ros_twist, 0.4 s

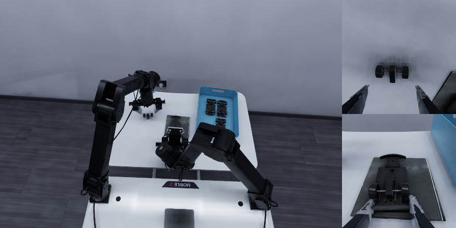R 302 24 21, 92 -2 -39, -2 -100 0, 49. L 409 164 51, -2 3 -100, 13 -99 -3, 61. Camera -169 36 938, 54 1 -84, 4 -100 1

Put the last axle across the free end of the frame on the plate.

right_twist: {linear: {x: 0.000, y: -0.001, z: 0.000}, angular: {x: 0.00, y: 0.00, z: 0.00}}
right_gripper: {position: 0.039}
left_twist: {linear: {x: 0.009, y: 0.010, z: -0.010}, angular: {x: 0.00, y: 0.00, z: 0.03}}
left_gripper: {position: 0.060}
